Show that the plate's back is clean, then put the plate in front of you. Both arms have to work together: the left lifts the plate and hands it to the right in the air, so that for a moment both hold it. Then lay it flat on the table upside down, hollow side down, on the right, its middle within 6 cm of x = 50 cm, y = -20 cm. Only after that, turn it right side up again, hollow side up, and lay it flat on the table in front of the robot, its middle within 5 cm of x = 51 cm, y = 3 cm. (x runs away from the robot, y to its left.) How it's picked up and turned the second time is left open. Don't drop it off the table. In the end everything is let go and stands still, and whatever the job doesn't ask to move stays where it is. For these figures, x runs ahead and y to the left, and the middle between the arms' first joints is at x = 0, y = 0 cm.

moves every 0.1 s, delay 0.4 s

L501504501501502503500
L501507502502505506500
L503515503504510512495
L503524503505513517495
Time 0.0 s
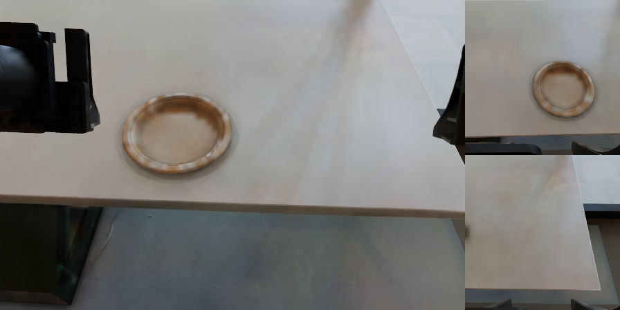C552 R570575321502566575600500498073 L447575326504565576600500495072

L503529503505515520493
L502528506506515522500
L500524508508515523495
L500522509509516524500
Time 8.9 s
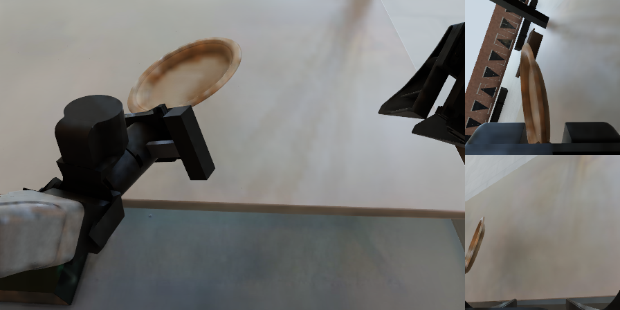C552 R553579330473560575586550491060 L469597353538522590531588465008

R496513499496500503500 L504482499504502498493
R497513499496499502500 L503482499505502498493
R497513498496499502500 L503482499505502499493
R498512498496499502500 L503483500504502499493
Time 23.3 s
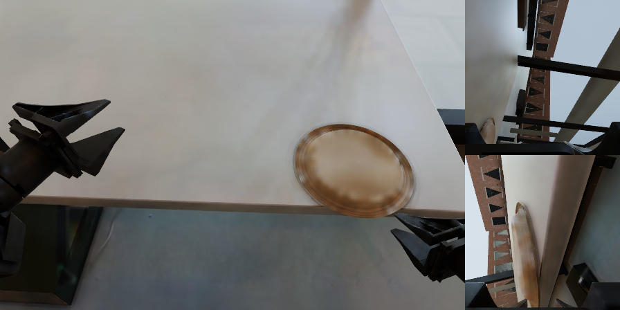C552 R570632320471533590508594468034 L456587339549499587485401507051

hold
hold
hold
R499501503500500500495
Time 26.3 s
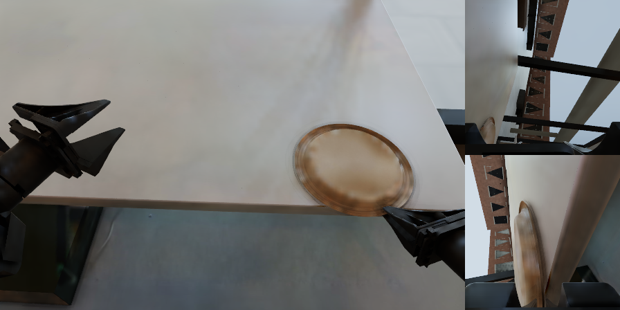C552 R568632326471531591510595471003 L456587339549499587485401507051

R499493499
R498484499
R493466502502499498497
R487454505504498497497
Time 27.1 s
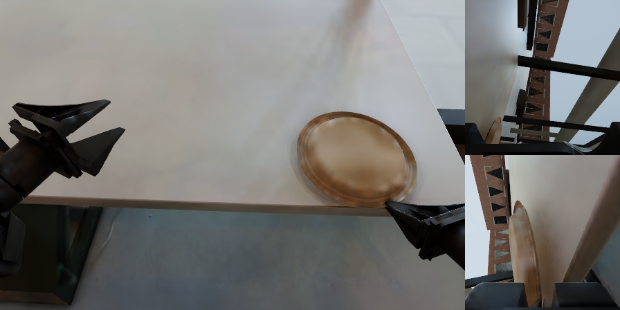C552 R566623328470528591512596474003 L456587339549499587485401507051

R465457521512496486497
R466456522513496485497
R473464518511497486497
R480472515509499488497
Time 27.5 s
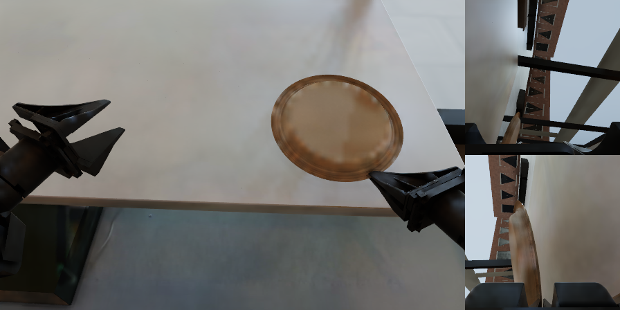C552 R552607332464521591522597486003 L456587339549499587485401507051

R492487509504501492497
R499497504501501494497
R503499501500501496497
R503497501501501497497
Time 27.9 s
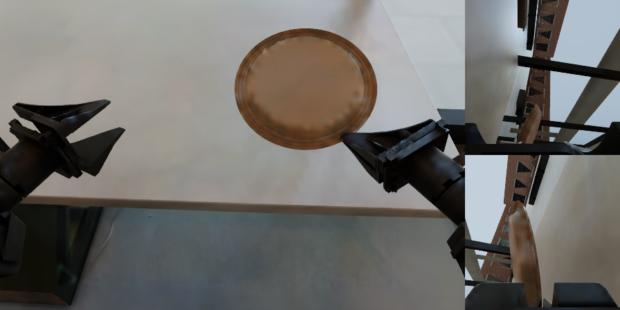C552 R540593339459513590534594502003 L456587339549499587485401507051

R503494501502501498497
R502492501503501498497
R502492501503500499497
R501493501
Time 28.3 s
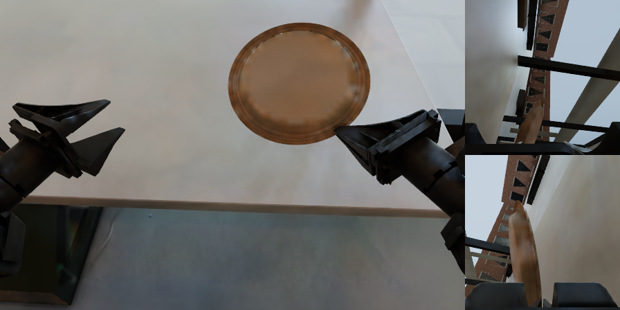C552 R539595340460516590537593501003 L456587339549499587485401507051

R501497501
hold
hold
hold
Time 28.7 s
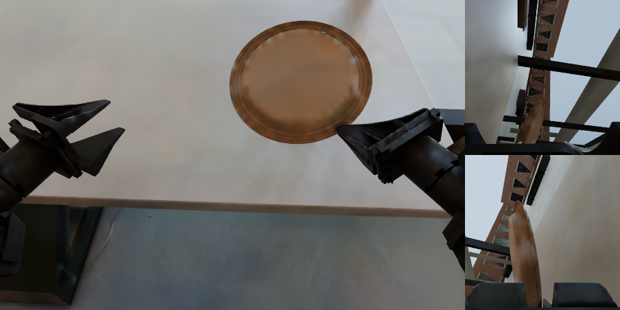C552 R540593340461514591539592502003 L456587339549499587485401507051

R499500500509497482497
R499500500517495463497
R500499500523493448497
R500499500526492441497
R503503501526493437497
R505509501526494435497
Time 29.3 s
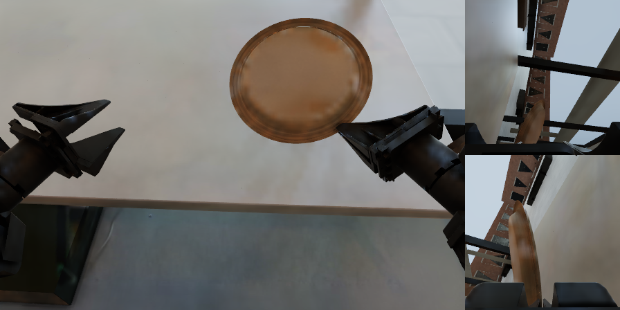C552 R540593340461514591550586509003 L456587339549499587485401507051

R507512502525495434497
R508511502526495433497
R509509502527495433497
R509508501527495433497
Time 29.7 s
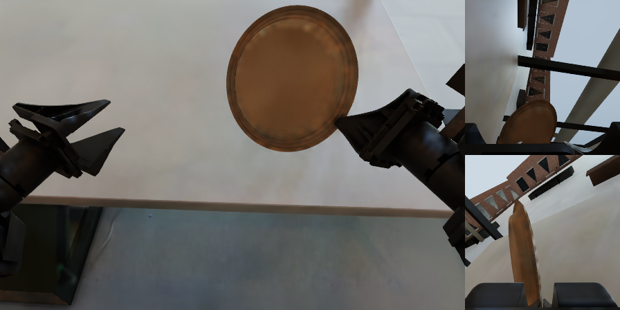C552 R538590340459510591585540534003 L456587339549499587485401507051

R510509499527495433497
R510510498527495433497
R504509500522496448497
R497509502516497462497
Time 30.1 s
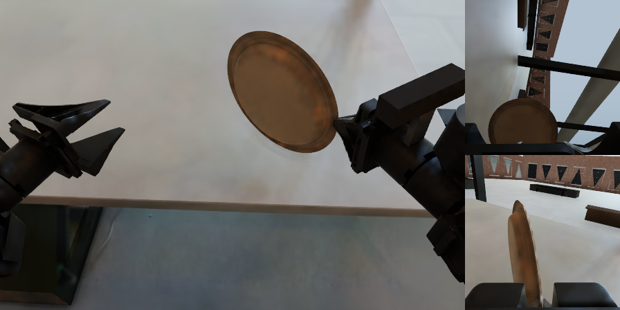C552 R538590341458511590586472543003 L456587339549499587485401507051

R486513503512497470497
R478518503511497472497
R473520503511497473497
R472518504512497473497
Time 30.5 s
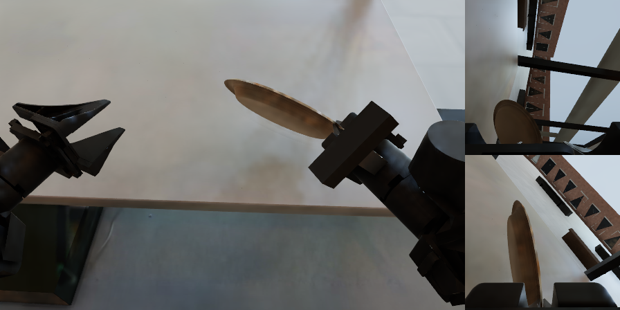C552 R537591340459512590554424535003 L456587339549499587485401507051

R473512505513497474497
R473507507514497474497
R473504508515497476497
R474506508514498476497
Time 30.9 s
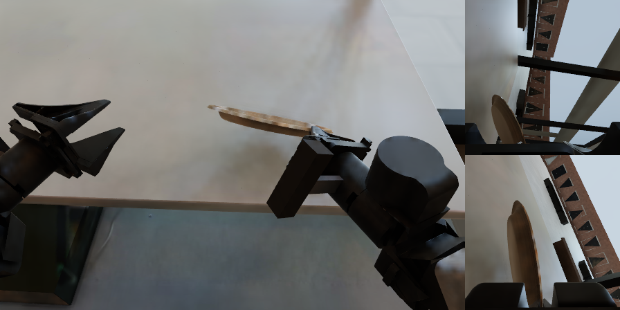C552 R527597340456516588529410531003 L456587339549499587485401507051

R483517506510499481497
R490527504506500486497
R498535503502501491497
R501539501499501494497
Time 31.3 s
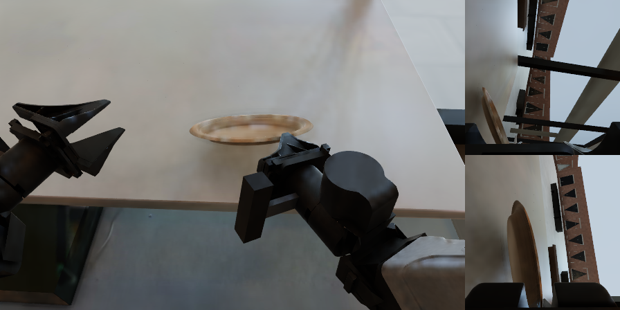C552 R517600342455517588504402521003 L456587339549499587485401507051

R501541500497501496497
R501541498496501497497
R501535498496501497497
R501532498496501497496
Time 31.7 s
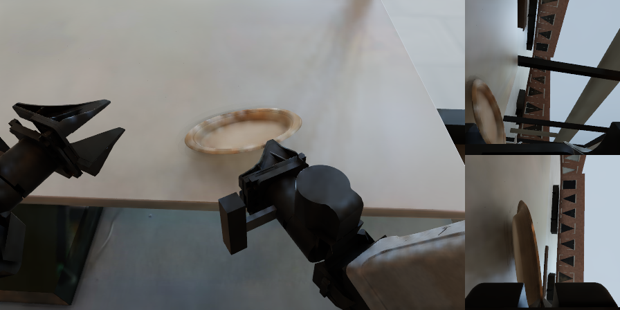C552 R515608343456519588493402517003 L456587339549499587485401507051

R501528498496500498496
R501528497496500498496
R501529496495500497496
R501529496495500497496
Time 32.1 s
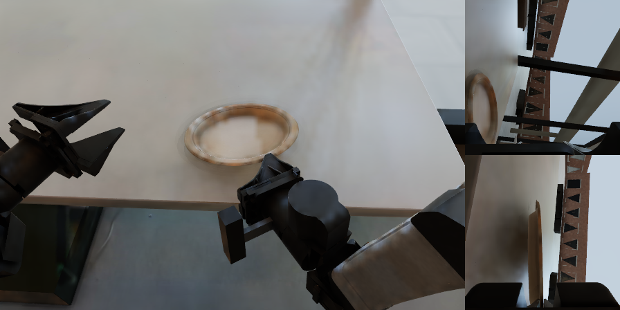C552 R515617344457521588491402519004 L456587339549499587485401507051

R501526496495500497496
R502526495494500497496
R502526495494500497496
R502528495493500496496
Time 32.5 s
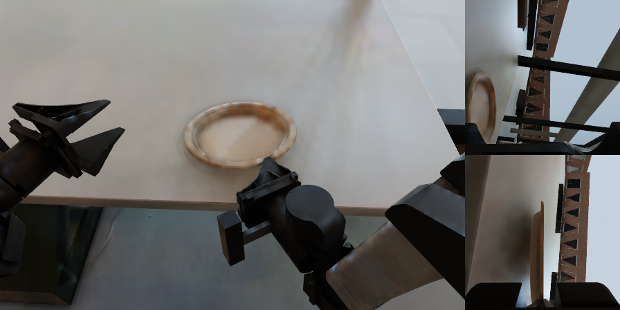C552 R514620344457521588491402519004 L456587339549499587485401507051

R502528495493500496496
R503526494494500496496
R503525494494500496528
R503525493494500497528
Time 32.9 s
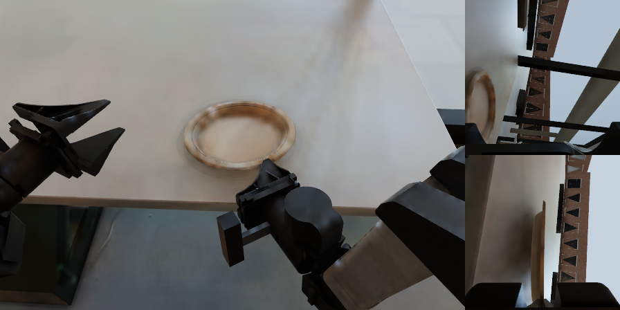C552 R514621344457521588491402519004 L456587339549499587485401507051

R503523493494500497523
R503521492494500497500
R503517493495500497500
R503513494496500498500
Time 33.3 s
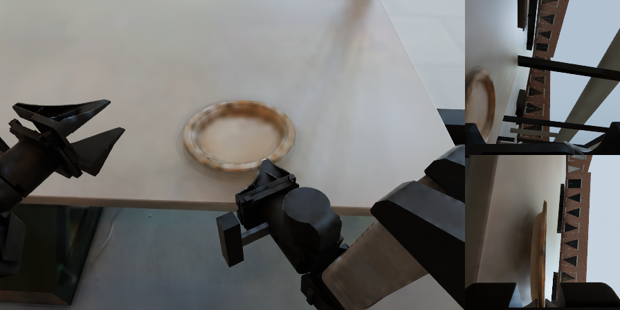C552 R514622344457522587490402520030 L456587339549499587485401507051

R502510495
R502509495
R502508496
R501505497
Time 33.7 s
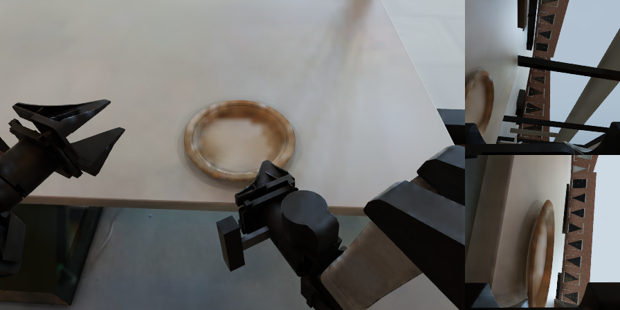C552 R515625344457525587488403522032 L456587339549499587485401507051

R501503499
hold
hold
hold
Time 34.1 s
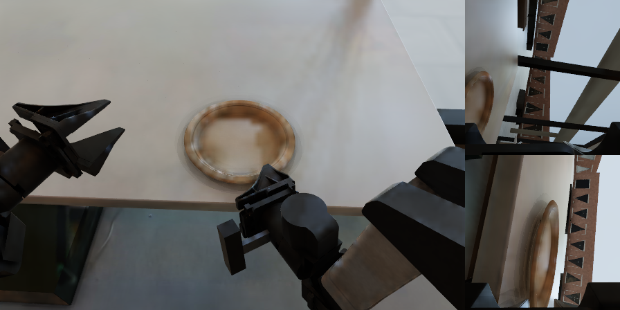C552 R515627343457528586487404524032 L456587339549499587485401507051

R503498494
R506498489
R510489481501500500505
R513481475500500500506
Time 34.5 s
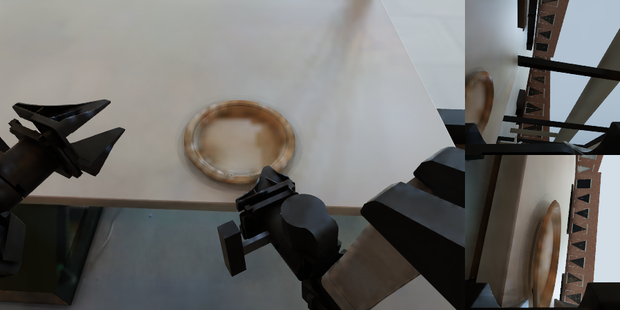C552 R515627342457528586487404525032 L456587339549499587485401507051

R513462476501501501512
R509442482503501502507
R505439490504501503500
R505450492502500502500
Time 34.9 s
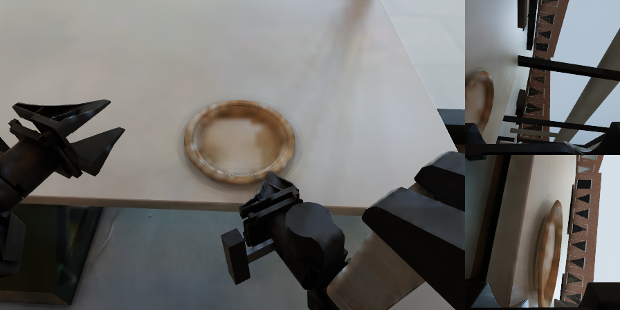C552 R518628336458530585485405527036 L456587339549499587485401507051

R505479494
R504501495496500497500
R503508497496500497500
R502504498498500498500
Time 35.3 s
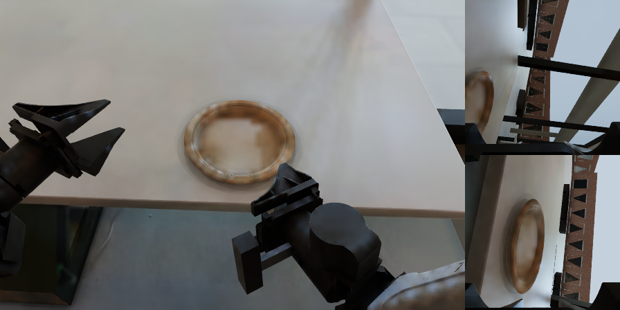C552 R520608332457523587490403521044 L456587339549499587485401507051

hold
R501498499
R501497500
R500496500
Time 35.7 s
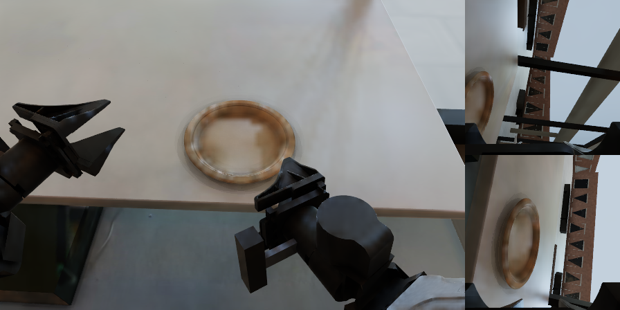C552 R521609331457528586487404525044 L456587339549499587485401507051

R500496500
R500496500
R500496500
R500495501
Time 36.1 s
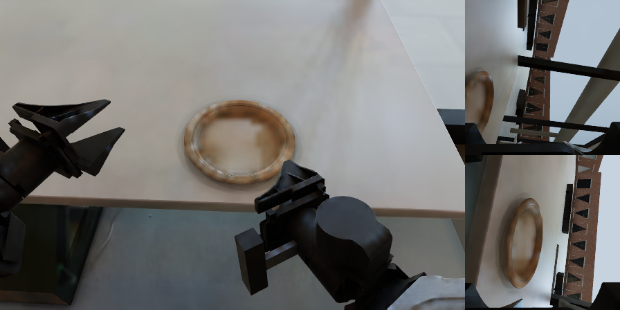C552 R521610330457528586487404525044 L456587339549499587485401507051

R500496501
R500497501
hold
hold
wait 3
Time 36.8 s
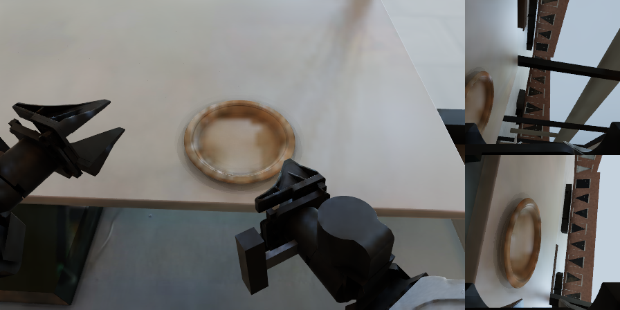C552 R521609330457528586487404525044 L456587339549499587485401507051

hold
hold
hold
hold
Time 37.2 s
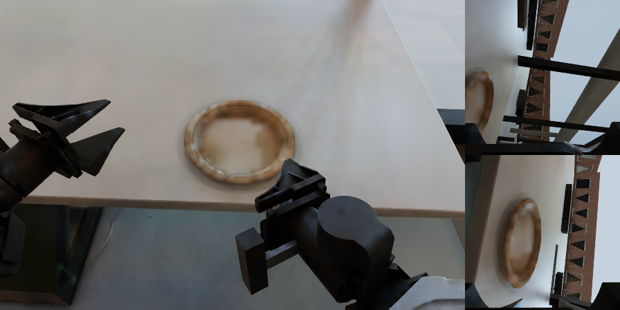C552 R521609330457528586487404525044 L456587339549499587485401507051

hold
hold
hold
hold
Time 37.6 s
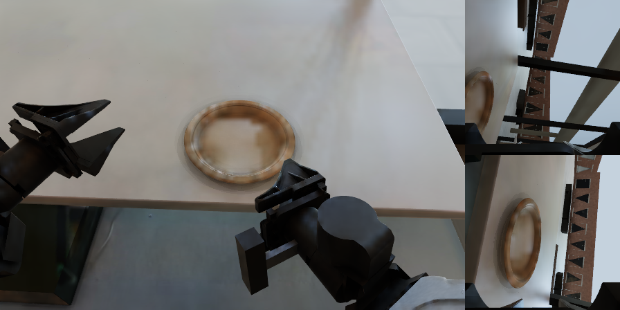C552 R521609330457528586487404525044 L456587339549499587485401507051

done
